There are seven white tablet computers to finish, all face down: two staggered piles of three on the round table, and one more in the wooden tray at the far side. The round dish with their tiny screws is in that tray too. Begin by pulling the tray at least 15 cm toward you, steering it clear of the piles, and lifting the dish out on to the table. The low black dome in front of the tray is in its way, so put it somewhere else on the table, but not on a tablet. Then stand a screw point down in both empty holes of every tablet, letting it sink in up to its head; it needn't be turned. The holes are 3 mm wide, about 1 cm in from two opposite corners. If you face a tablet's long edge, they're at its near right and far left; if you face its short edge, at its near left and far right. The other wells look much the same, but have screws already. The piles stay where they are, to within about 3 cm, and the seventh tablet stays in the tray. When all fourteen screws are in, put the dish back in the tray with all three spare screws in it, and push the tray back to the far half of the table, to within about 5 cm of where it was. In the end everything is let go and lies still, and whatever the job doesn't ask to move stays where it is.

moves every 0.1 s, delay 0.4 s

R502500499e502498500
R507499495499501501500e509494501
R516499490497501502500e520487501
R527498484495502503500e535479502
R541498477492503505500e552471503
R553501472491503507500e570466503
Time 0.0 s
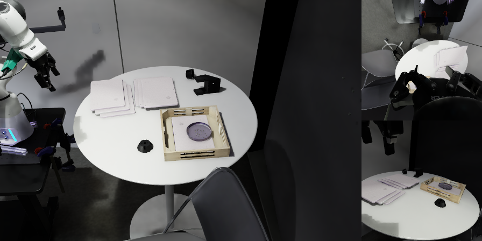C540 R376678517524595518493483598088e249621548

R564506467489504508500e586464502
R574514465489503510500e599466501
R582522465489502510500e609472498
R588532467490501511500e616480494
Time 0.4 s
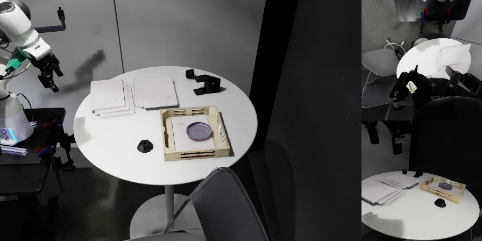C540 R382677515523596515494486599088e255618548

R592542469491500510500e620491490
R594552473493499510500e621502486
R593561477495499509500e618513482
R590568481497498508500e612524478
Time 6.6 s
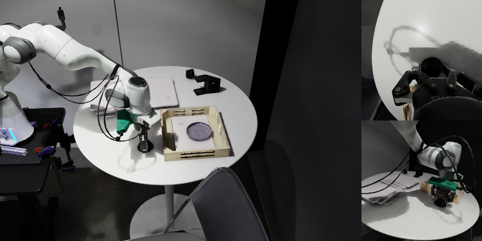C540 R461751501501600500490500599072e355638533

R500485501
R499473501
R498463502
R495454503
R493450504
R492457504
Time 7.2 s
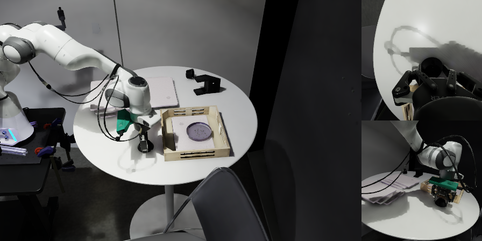C540 R462750501501600500490501599072e355638533

R491466504
R491479504
R491488503
R491493503
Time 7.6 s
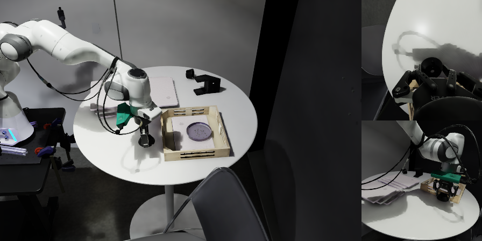C540 R463740501502600499490501599072e353635533

R492494503
R492494503
R492494503
R493494503
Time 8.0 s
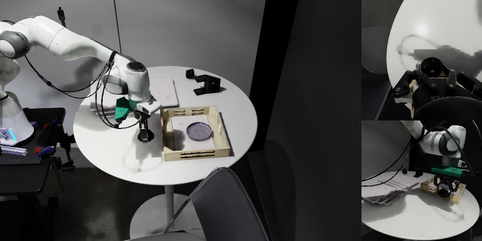C540 R463735501503600499490501599072e351633534

R495494502
R497495502
R498498501
hold
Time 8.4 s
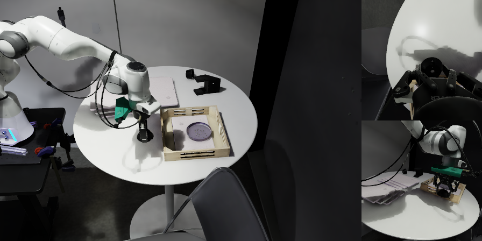C540 R462734501501600500490500599072e351633534

R499502500
R499503500
R499502500
hold
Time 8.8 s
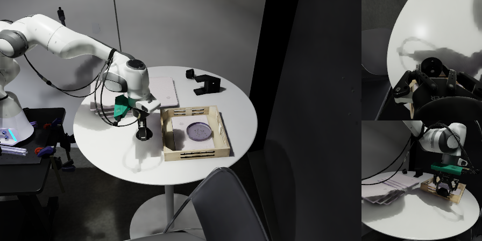C540 R461732501501600500490500599072e350632534

hold
hold
hold
R495500498
R489500497
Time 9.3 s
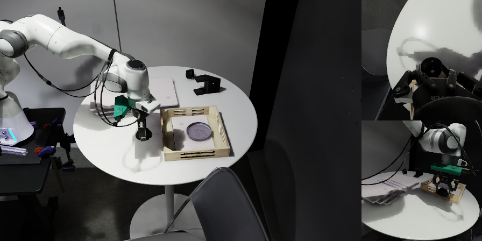C540 R461733502500600500490500599072e350632534

R475500494
R464499492
R468498493
R463497493
R459497493
R454498492
R450498491
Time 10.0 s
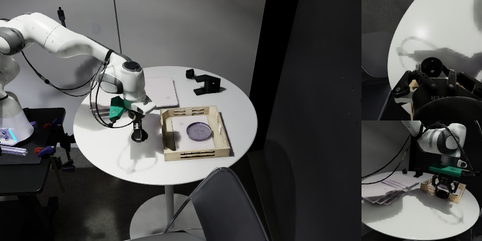C540 R455734500499600500490500600072e347629535

R448497491
R447497491
R462497495
R463498495
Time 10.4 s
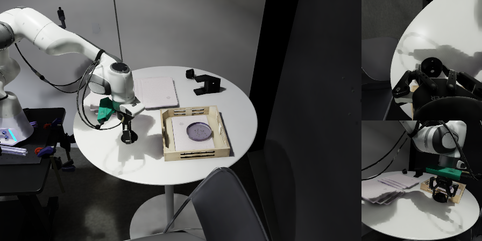C540 R444734497499600500491500600072e340623535

R462500494
R465501494
R466507493
R469511493
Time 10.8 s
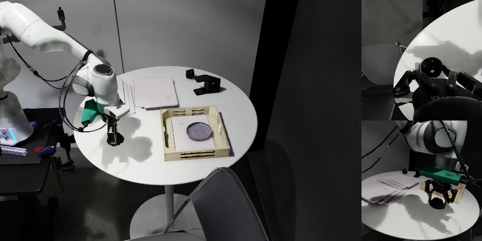C540 R430734494498600500491500600072e331618537

R479519495
R488525497
R496519498
R501519498
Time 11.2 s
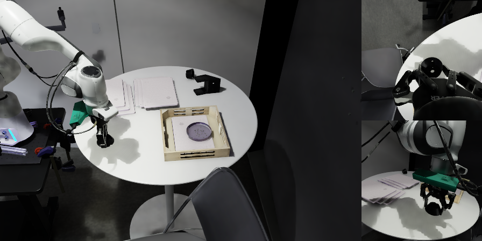C540 R419735493499600500491499600072e325615538

R505519496
R507520495
R508520495
R508518495
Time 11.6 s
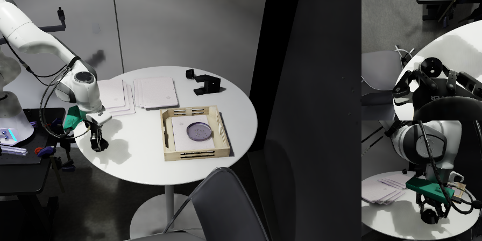C540 R413741493499600500491499600072e323614538

R508516495
R508512495
R508511496
R508510496
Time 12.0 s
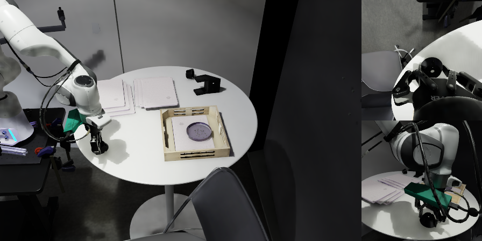C540 R413745493499600500491500600072e325615537

R508510496
R508510496
R508509496
R508508496
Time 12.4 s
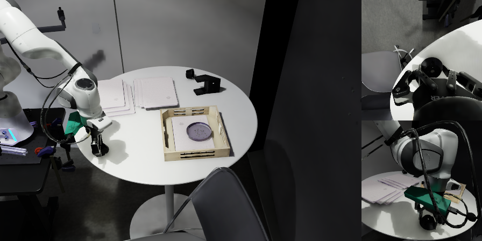C540 R413748493499600500491500600072e326615537

R508506496
R508505496
R508504496
R508504496
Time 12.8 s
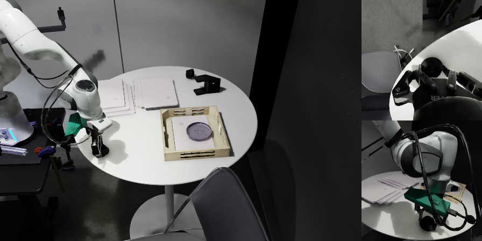C540 R413749493499600500491500600072e327616536

R507504497
R506503497
R505501498
R504500499
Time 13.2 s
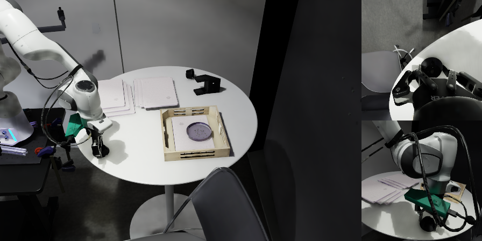C540 R413750492500600500491500600072e328616536

R502499499
hold
hold
hold
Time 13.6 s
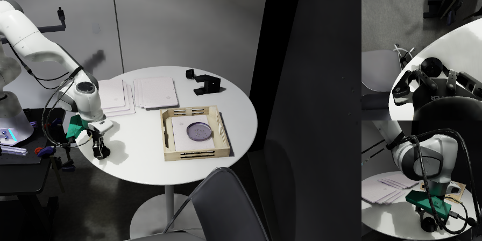C540 R415751492501600500490500599072e329617535

hold
R499500501500500501516
R499500501500500501516
R499500501500500501516
R499500501500500501510
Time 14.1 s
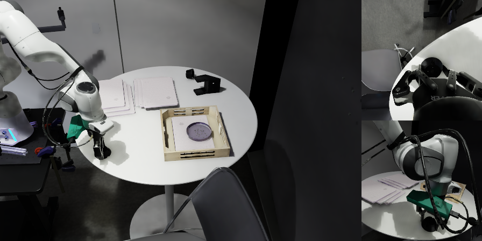C540 R415751491501600500490500599072e329617535

hold
hold
hold
hold
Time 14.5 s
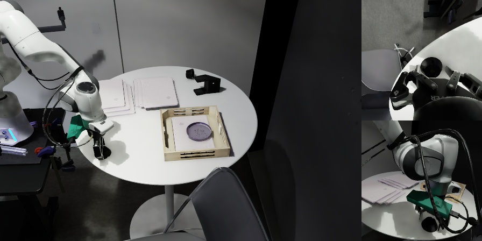C540 R415751491501600500490500599087e329617535

hold
hold
hold
hold
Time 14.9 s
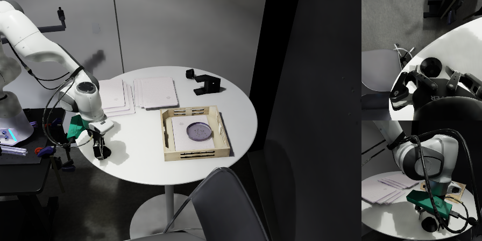C540 R415751492501600500490500599088e329617535

R500488500
R500476500
R500465500
R498457500
R496453501
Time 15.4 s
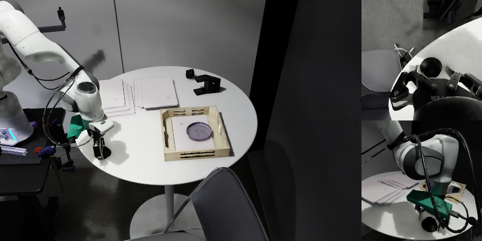C540 R415751492500600500490500599088e329617535

R495453501
R494466501
R494479500
R494491500
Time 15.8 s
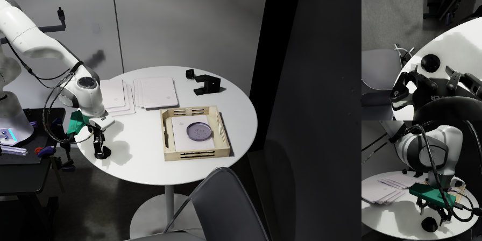C540 R416743491500600501489499599088e326616536

R494497500
R494499499
R494498499
R495498500
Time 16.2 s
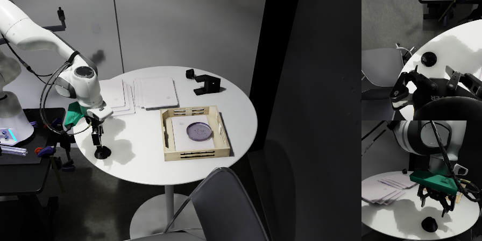C540 R416734492500600501489499599088e321613538

R495498500
R496498501
R497498502
R498499502
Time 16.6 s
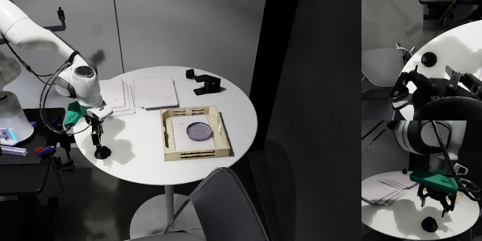C540 R416734491500600500489500599088e321613538

R500499501
hold
hold
hold
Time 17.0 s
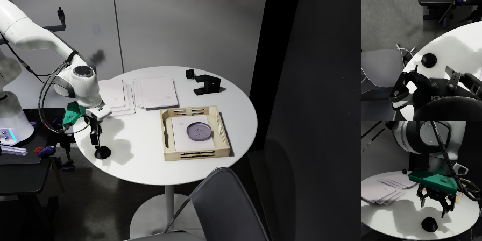C540 R415733491500600500490500599088e320613539

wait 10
R506501501500497500460
R510500503500494500460
R520499506500487500460
R530499509500480500469
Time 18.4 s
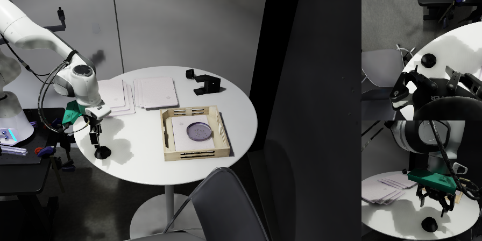C540 R415733492500600500490500599088e320613539

R538498512500475500479
R543499513501472500488
R544499514501471501500
R544499513502470502500
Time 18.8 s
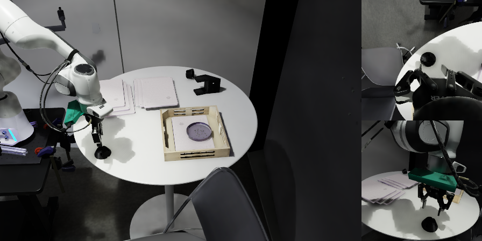C540 R417733493500600499484501599060e321613539

R543498513502470503500
R543498513501470503500
R544498513501470503500
R544498513501470502500
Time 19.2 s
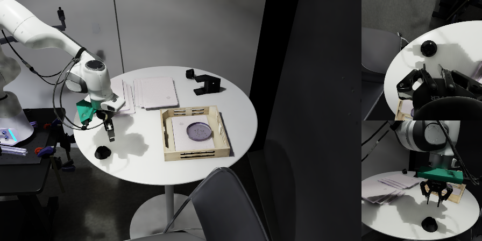C540 R428732498502600498460503592044e326615539

R544498514502470502500
R544497513502470502500
R544497513502470503500
R545497513502470503500
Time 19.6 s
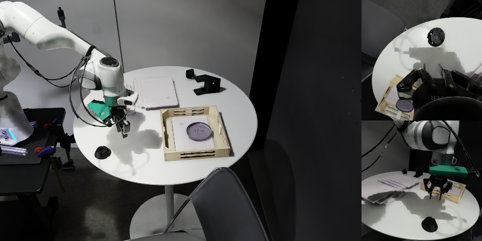C540 R440731502502600498436503577044e333619537

R545497513502469502500
R546498514502469502500
R546498513502470502500
R546497513502470502500
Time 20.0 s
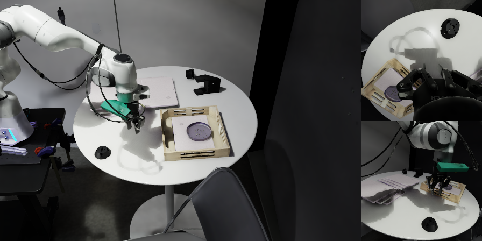C540 R452730506502600499417502556044e341624536

R535498509502478502500
R532498508502480502500
R529498507502481502500
R528497507502481501500
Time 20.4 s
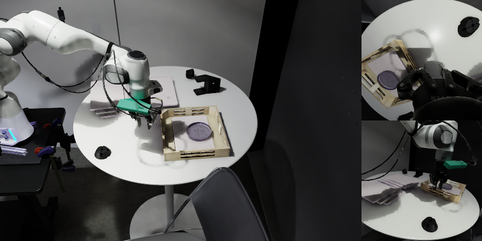C540 R464729511501600499405502531044e349631535

R523497506502485501500
R520498505502487501500
R517499504502488501500
R515498504503489501500
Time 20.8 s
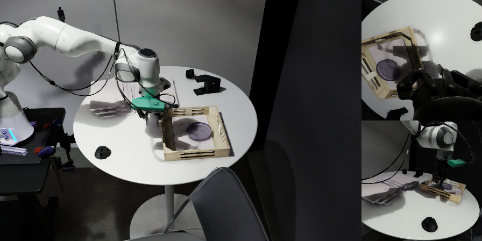C540 R472728514501600498401501512044e355637534

R514498504503489501500
R513498504503490501500
R511500503502491501500
R510502503502492501500
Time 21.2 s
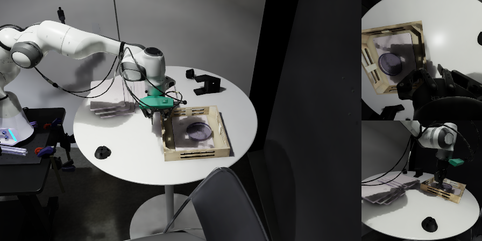C540 R478728516501600498400501501044e359642534

R507503503502494502500
R505502502502495502500
R503501501503496501500
R502499501503497501500
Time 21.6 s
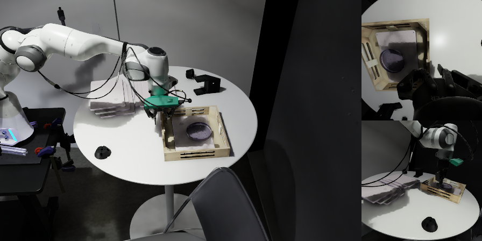C540 R481728517501600498400501494044e361646534

R501498501503497501500
R501497501503497501500
R501497501503497501500
R501498501503498501500
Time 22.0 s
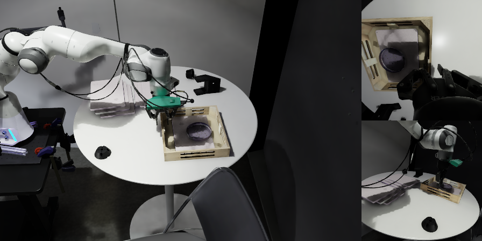C540 R482730517501600498400501492044e363648534

hold
hold
hold
hold
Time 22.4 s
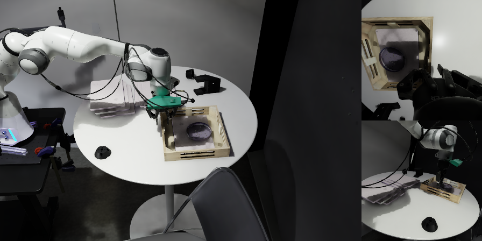C540 R482729517500600499400500490044e363649534

hold
R499499502
R499499502
hold
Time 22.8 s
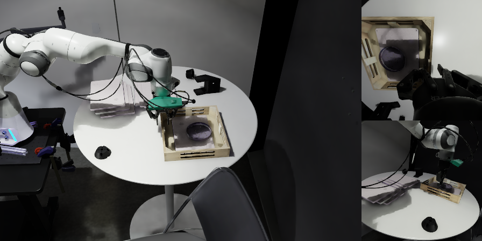C540 R482729517500600500401500490044e364650533

hold
hold
R499503499
R500506498
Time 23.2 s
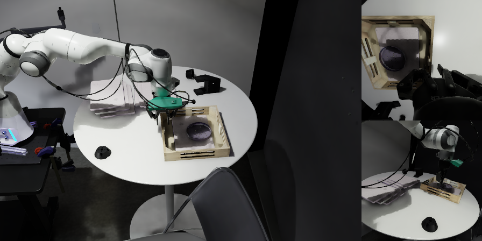C540 R482729517500600501401500490044e364650533

R500512498
R501517497
R501518497
R502517496
R503516496
R504516496
R504517496498500497500
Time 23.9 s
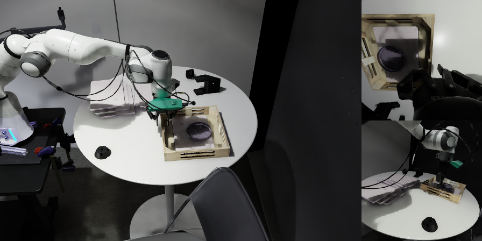C540 R482731517499600501401499490044e364651533

R504518497498500497500
R503516497
R502515496
R501513495
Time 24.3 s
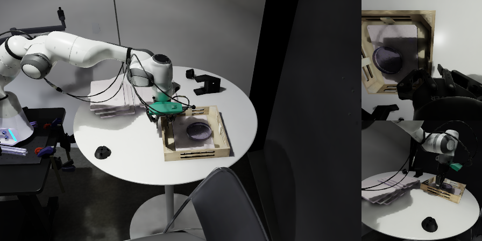C540 R482735517498600502401498490044e365652533

R501513495
R502512495
R502511495
R502509495
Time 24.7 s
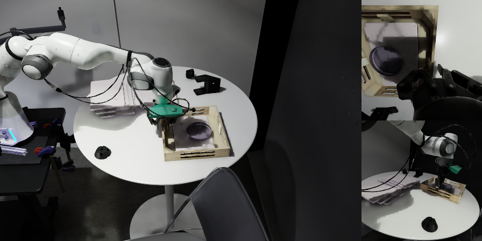C540 R482739518499600502401499490044e365653533

R502507495
R502505495
R502504495
R502504495498501498460
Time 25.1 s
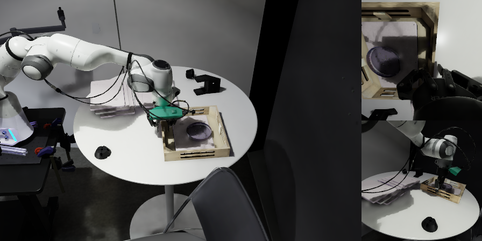C540 R482741518499600502401499490044e365653532

R501504496498501499460
R500502497498500500460
R499500498499500500469
R500499499499500500479
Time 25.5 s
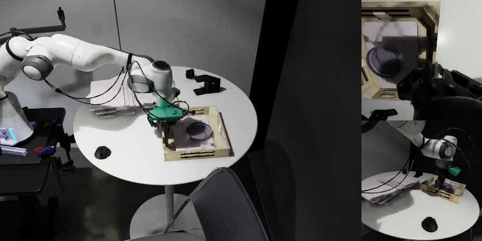C540 R483742517499600502401500490042e365654532

R500499500499500500486
R500499500499500500486
R500499500499500500486
hold
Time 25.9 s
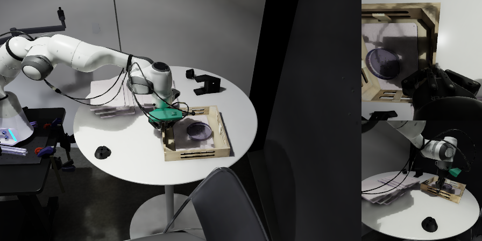C540 R483743516500600501401500490014e365654532

hold
hold
hold
hold
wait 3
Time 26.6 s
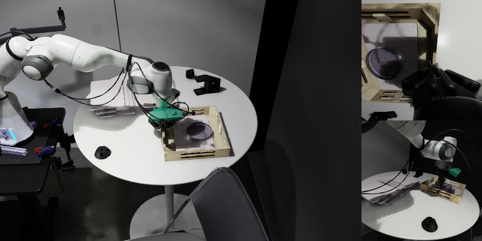C540 R483743516500600501401500490014e365653532

R500498500
R500498500
R499496500
R499495500
R497494499
R494492499
R489491497
R483490496
R476489494
R469489492
R464489491
R461488491
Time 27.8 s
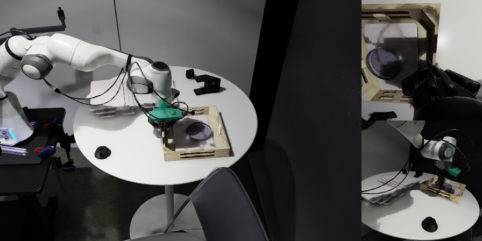C540 R482743516500600500401500490014e364652532

R460488492
R459488493
R459489494
R460489495
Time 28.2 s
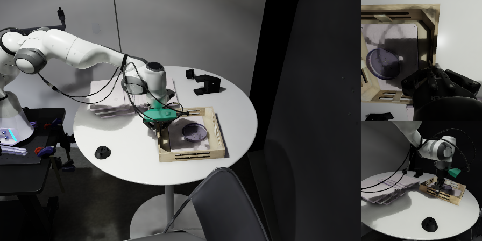C540 R476743514500600499400500490014e361646532

R461489496503498500490
R461489497503498499490
R462489497504498499490
R463489497504498499490
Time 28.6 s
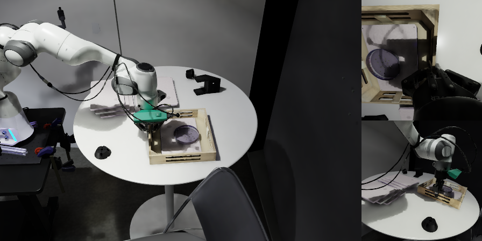C540 R466742511500600498400499492014e354637531

R463489497504498499490
R464489497504498499490
R465489498503498499490
R466489498503497499490
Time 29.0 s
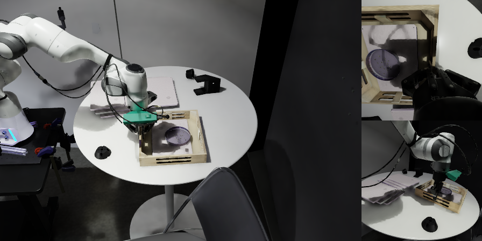C540 R456742508499600497400499492014e348631532

R475489500503497499490
R478489501503497499490
R482489501504498498490
R484490501504498498490
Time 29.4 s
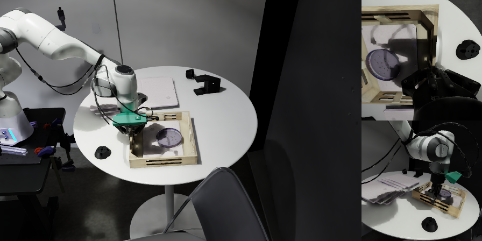C540 R447742506499600498400499492014e342625532

R488490500504498498490
R490489500503498499490
R492489500503497499490
R493489501503497498490
